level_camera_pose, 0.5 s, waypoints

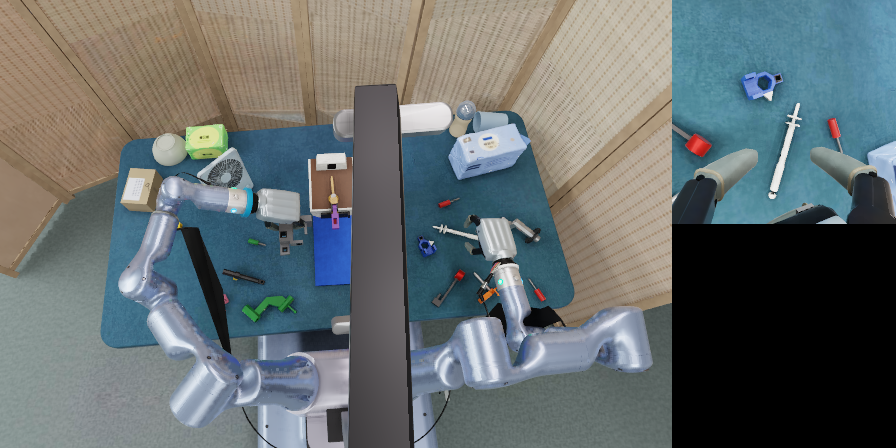R 343 1066 397, -36 87 33, -2 -36 93, 38, tips 3 69 132, 5 130 139, -7 87 84, -25 86 81, -44 91 80. L -138 1050 413, 1 99 -12, 100 0 7, 35, tips -1 65 136, 1 123 144, 11 83 87, 29 84 82, 48 90 80. Camera 1253, 0 93 37, 100 1 0
R586767349464587533498464593038t500500500i500500500m500500500r500500500l500500500 L466763353501599488600500507035t500500500i500500500m500500500r500500500l500500500

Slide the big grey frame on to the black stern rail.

R586767349464587533498464593044 L468762354500599488600500506000
